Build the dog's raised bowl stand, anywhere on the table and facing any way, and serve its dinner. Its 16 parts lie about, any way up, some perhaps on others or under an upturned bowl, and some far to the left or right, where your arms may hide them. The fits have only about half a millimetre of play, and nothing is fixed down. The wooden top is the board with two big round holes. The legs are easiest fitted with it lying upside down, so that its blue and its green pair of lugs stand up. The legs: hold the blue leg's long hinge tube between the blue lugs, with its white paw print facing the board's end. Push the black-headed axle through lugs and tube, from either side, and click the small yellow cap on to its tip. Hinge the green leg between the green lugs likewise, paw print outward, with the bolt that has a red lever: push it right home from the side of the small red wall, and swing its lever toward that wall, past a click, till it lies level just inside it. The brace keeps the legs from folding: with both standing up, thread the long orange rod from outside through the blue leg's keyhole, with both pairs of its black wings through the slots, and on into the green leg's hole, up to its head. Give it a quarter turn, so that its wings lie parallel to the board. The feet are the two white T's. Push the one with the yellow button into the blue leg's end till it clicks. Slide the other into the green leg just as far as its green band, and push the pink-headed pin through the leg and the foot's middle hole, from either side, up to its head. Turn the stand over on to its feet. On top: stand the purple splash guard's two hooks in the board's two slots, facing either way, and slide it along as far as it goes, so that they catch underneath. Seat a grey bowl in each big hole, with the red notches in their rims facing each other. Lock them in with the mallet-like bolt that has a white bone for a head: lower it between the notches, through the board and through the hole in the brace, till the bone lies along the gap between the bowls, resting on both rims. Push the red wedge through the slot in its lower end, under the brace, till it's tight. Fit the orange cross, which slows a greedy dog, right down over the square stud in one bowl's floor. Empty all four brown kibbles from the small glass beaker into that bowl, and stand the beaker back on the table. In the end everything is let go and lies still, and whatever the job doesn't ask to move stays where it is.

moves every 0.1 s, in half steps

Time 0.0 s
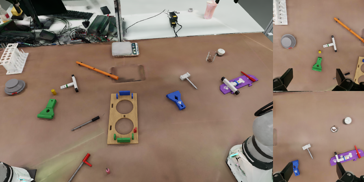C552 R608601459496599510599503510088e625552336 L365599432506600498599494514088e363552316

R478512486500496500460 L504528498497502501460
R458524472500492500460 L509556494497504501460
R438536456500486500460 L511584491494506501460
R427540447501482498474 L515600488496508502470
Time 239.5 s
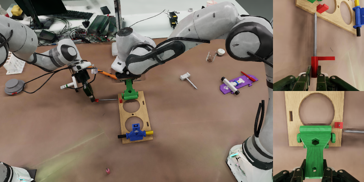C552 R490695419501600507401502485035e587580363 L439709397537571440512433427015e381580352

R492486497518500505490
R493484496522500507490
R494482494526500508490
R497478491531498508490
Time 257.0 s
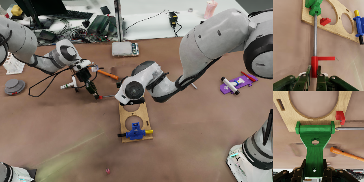C552 R490687413491570571401501487034e583567339 L444709402547570447509436424015e378581353

L499496497
hold
L501504503
L502504504
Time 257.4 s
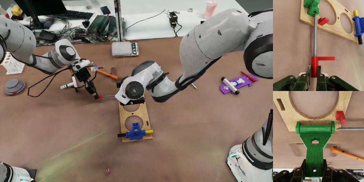C552 R491687413491570571401501487034e584566339 L444708402547571447509436423015e378580353

L502504504
L502504504
L502504504
L502504504
L502504504
L502504504
L502504504
L502504504
L502504504
L502504504
L502502504
L502500504
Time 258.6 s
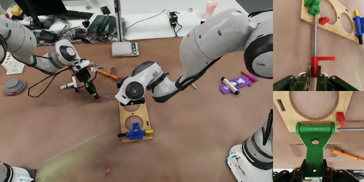C552 R491687413491570571401501487034e584566339 L444709402547571447509436423015e378581353

hold
hold
L503498499
L506498499
L508498498
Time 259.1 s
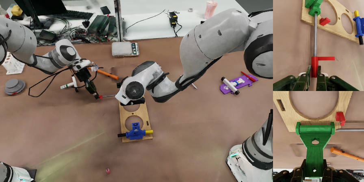C552 R491687413491570571401501487034e584566339 L444709403547571447509437423015e378581353

L511500498
L513500499
L513500499
L513500502
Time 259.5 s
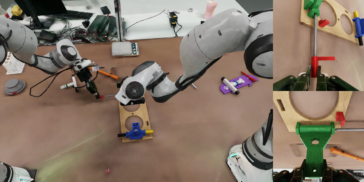C552 R491687413491570571401501487034e584566339 L446709403547570447508437423015e379581353

L513500502
L513500502
L514500500
L517500499
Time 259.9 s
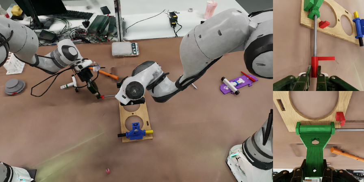C552 R491687413491570571401501487034e584566339 L447709403547570447508437423015e379582354

L517498499
L516498498
L513498499
L511496498
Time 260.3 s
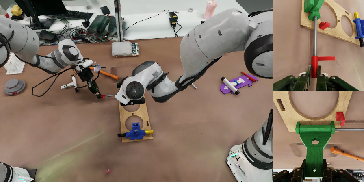C552 R491687413491570571401501487034e584566339 L448709403547570447507437423015e380582354

L509496497
L509496497
L507498497
L504498498
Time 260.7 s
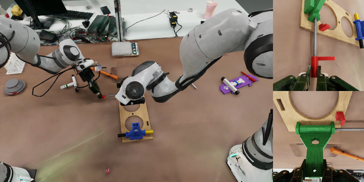C552 R491687413491570571401501487034e584566339 L449709403547570447509436423015e380582354

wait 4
L504500501
L509500501
L513500502
L518500502
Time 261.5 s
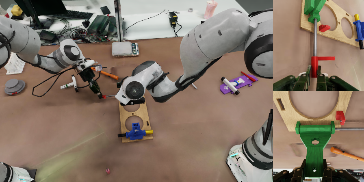C552 R491687413491570571401501487034e584566339 L450709403547570447509436424015e380582354

L522500503
L521500504
L521502504
L523504505
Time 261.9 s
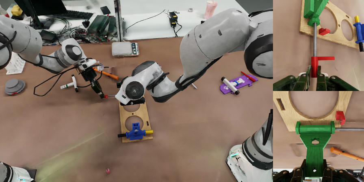C552 R491687413491570571401501487034e584566339 L452708403547571447510436424015e382583354

L521504504
L521504504
L521504504
L520504506498500499490
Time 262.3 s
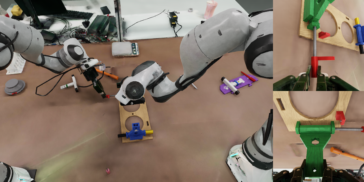C552 R491687413491570571401501487034e584566339 L455708403547571447510436424015e382583354

L521504504
L523506505
L518506505
L516504505
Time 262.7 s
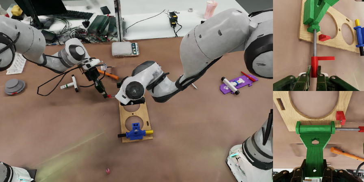C552 R491687413491570571401501487034e584566339 L457708404547571447510436424015e383584354

L514504504
L512504503
L509504504
L508504503
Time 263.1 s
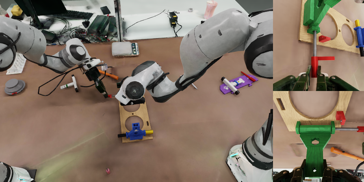C552 R491687413491570571401501487034e584566339 L458708404547571447510436424015e383585355

L508502503
L503502502
hold
L493500500
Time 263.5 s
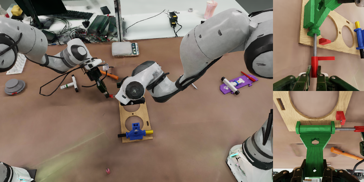C552 R491687413491570571401501487034e584566339 L459709404547570447509436424015e384586355

L493500500
L493500500
L493500500
L493500500
L493500500
L493500500
L493500500
L494500501
L496500499
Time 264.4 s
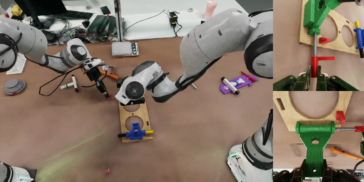C552 R491687413491570571401501487034e584566339 L459709404547570446509435424015e384586355

hold
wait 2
R499502502502500501518
R499502502502500501518
R499502502502500501518
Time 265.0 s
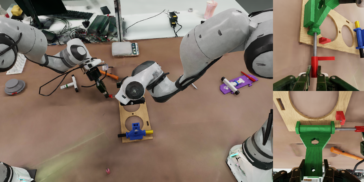C552 R491687413491570571401501487046e584566339 L459709404547570446510435424015e384586355

R499502502502500501512
hold
hold
hold
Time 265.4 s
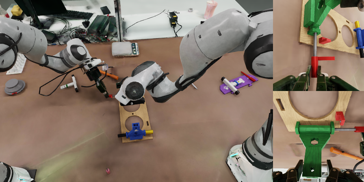C552 R491687413491570571401501487052e584566339 L459709404547570446510435424015e384586355

hold
hold
hold
hold
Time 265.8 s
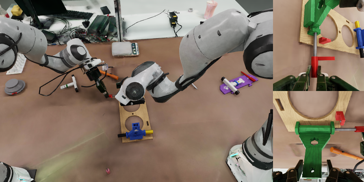C552 R491687413491570571401501487052e583566339 L459709404547570446510435424015e384586355

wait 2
R501472488
R503446478
R508420467492510504500
R516398458485522509500
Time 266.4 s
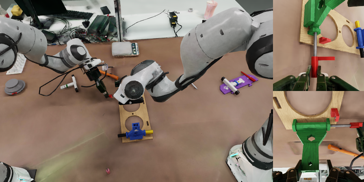C552 R489683412490570571401497489052e585565338 L458709404547570446509436424015e384586355

R529398457478532512466
R539406459474536514466
R558440474471538515467
R575474488468540515482
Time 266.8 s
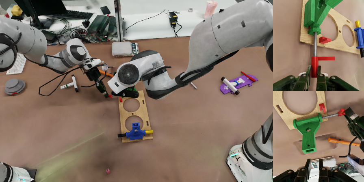C552 R490670409495576565401486508019e591560334 L458709404547570447510436424015e384585355

R589496496467540514500
R592506499464540515500
R583506495465540517500
R576504490465538520500
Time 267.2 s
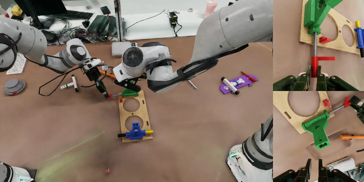C552 R500671412501585553407481533018e595558335 L458709404547570447510436424015e384585355

R567510486467538521500
R562518483466538523500
R553530482466538523500
R545536482467540524500
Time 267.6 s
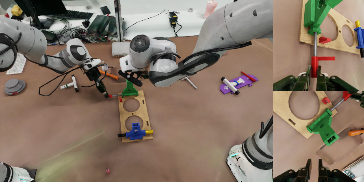C552 R507675414502592540418478554018e597558336 L458709404547570447510436424015e384585355

R537542481467540524500
R528546480466542526500
R519552479466542526500
R512556482468542527500
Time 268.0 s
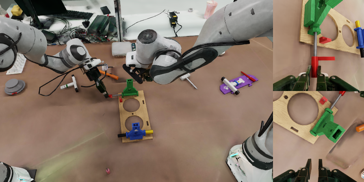C552 R511681414498596527434479572018e598558339 L458709404547570447510436424015e384585355

R507560483468544527500
R503562481468544527500
R502562482468544527500
R499562483468544527500
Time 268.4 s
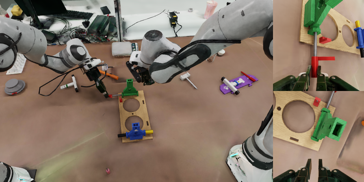C552 R512689413493598516451482585018e597560343 L458709404547570447510436424015e384585355

R498564484468544527500
R496564485468544527500
R491564485469542525500
R487560487473538523500
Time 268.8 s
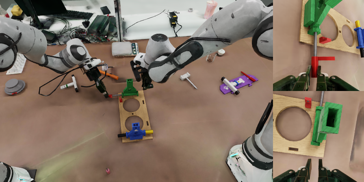C552 R512699413484599504472491595018e596564350 L458709404547570447510436424015e384585355

R484550487477532521500
R483530489483524518500
R479520491488516514500
R477512492491510511500
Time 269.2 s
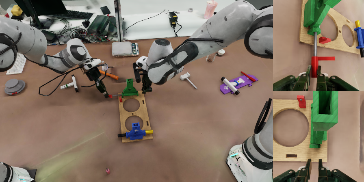C552 R512707412478598499484498599018e595568355 L458709404547570447510436424015e384585355

R474508492492508509500
R472506491493508510500
R473508494494508508500
R473510494494508508500
